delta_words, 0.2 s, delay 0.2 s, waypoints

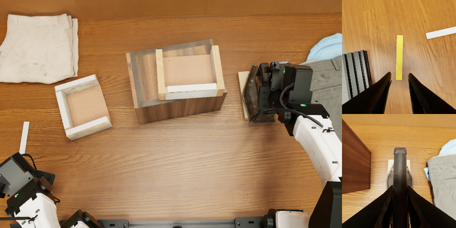R 281 781 363, -2 78 62, 100 -1 5, 26. L -394 849 82, -44 89 9, 21 0 98, 37. Camera 907, -1 94 35, 100 1 0

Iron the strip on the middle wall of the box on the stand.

R down 22 near 3 tipnear 3 close 26 L right 0 tipaway 0 close 1
